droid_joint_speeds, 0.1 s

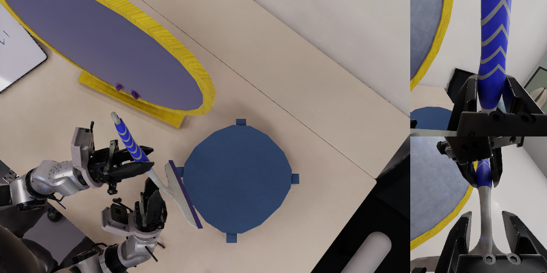R joints -35 -6 -36 -4 -32 -41 14, 329 -193 330, 60 25 76, -49 -64 59, 37. L joints -81 -21 -1 9 -42 30 23, 360 -157 397, 72 -61 32, -67 -51 54, 28. Camera 326 -310 1189, 16 12 -98, 62 -78 1

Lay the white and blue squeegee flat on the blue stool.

[-0.12, -0.01, 0.04, 0.04, -0.09, 0.08, -0.04, 0.63, 0.03, 0.04, -0.01, 0.00, -0.01, 0.03, -0.05, 1.00]
